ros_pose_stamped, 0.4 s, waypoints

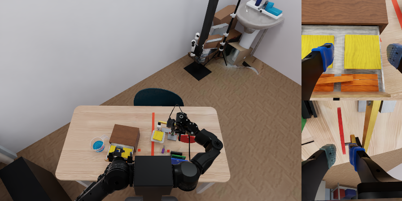R 317 -182 231, 10 -22 -97, 97 -19 14, 21. L 210 182 137, 76 -15 -63, -18 -98 2, 78. Camera -180 -2 1279, 57 1 -82, 1 -100 -1
right_pose: {position: {x: 0.3167, y: -0.1816, z: 0.2308}, orientation: {x: 0.770, y: 0.626, z: -0.030, w: 0.116}}
right_gripper: {position: 0.0209}
left_pose: {position: {x: 0.2096, y: 0.1820, z: 0.1365}, orientation: {x: 0.898, y: -0.077, z: 0.430, w: 0.049}}
left_gripper: {position: 0.0780}

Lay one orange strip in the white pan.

right_pose: {position: {x: 0.3168, y: -0.1815, z: 0.2306}, orientation: {x: 0.770, y: 0.627, z: -0.030, w: 0.116}}
right_gripper: {position: 0.0216}
left_pose: {position: {x: 0.1840, y: 0.2288, z: 0.1268}, orientation: {x: 0.962, y: -0.086, z: 0.256, w: 0.024}}
left_gripper: {position: 0.0781}
